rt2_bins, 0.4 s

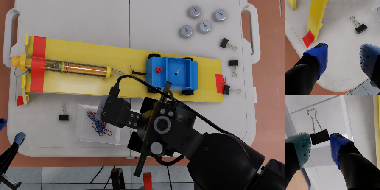R 233 -28 54, 6 17 -98, 95 -32 0, 20. L 222 217 94, 61 -41 -68, -56 -83 0, 37. Camera 204 -35 638, 16 3 -99, 1 -100 -2

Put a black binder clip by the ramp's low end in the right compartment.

0 128 128 128 128 127 126 165 128 128 128 128 128 128 161
